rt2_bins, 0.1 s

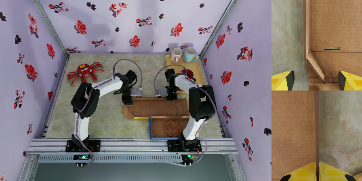R 310 -242 33, 1 -2 -100, 100 0 1, 2. L 298 26 39, -2 -24 -97, -100 -2 2, 56. Camera -174 2 949, 51 -1 -86, -1 -100 1

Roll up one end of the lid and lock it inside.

0 128 128 128 128 128 128 255 125 128 127 128 128 128 120
